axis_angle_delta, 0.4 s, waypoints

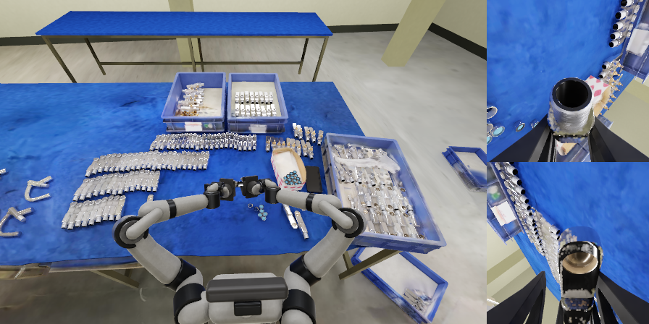R 501 -11 150, 65 47 -59, -68 1 -74, 42. L 488 36 153, 69 -32 -65, 68 0 73, 28. Camera -69 18 1013, 63 -3 -77, -4 -100 2

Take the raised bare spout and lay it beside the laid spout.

right position: -2.7 -5.3 1.4; rotation: 0.11 0.63 -0.77 9.4; gripper: 4.4
left position: 0.0 7.8 -0.2; rotation: -0.42 0.34 0.84 12.1; gripper: 0.0
